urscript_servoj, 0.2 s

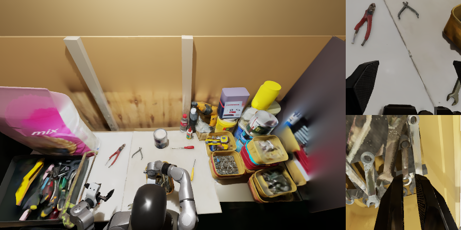R joints -102 -11 103 31 4 -23 58, 254 57 64, -2 6 -100, -1 100 6, 11. L joints 23 39 73 -46 -19 72 -79, 160 291 187, 76 -27 -59, -31 -95 4, 82. Camera -50 -61 1051, 66 0 -75, 3 -100 2
servoj([-1.7730, -0.1886, 1.7920, 0.5376, 0.0740, -0.4084, 1.0104]) # right
rq_move(221) # right
servoj([0.3959, 0.6761, 1.2798, -0.8023, -0.3245, 1.2483, -1.3833]) # left
rq_move(0) # left

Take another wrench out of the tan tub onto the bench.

servoj([-1.7600, -0.1761, 1.8030, 0.5630, 0.0606, -0.4299, 1.0052]) # right
rq_move(222) # right
